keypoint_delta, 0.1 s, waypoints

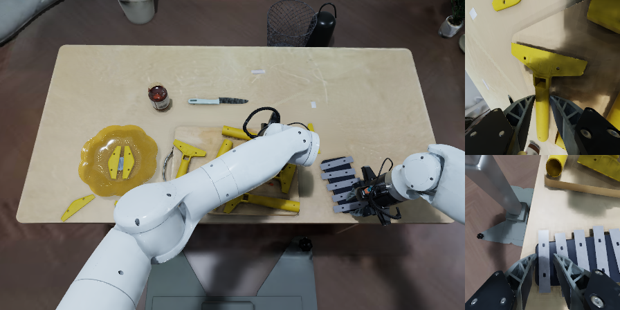R 341 830 195, -33 94 -6, -19 0 98, 27. L 93 815 383, -14 88 46, -22 42 -88, 23. Camera 851, 2 93 38, 100 -2 0

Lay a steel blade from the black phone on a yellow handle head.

R499500501501500503502500494 L499500501502497504500501496
